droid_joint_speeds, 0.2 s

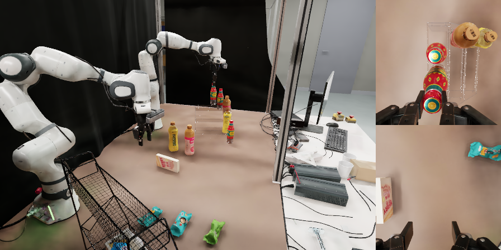R joints -5 -31 44 -140 22 115 38, 304 -237 271, 0 -1 -100, -25 -97 1, 60. L joints 19 -10 0 -114 1 104 3, 477 701 373, -1 0 -100, 28 -96 0, 28. Camera 810 -1182 805, -26 88 -39, 96 28 0

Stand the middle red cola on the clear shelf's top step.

[0.00, 0.00, 0.00, 0.00, 0.00, 0.00, 0.00, 0.31, 0.02, 0.00, -0.01, -0.01, 0.00, 0.01, 0.01, 1.00]
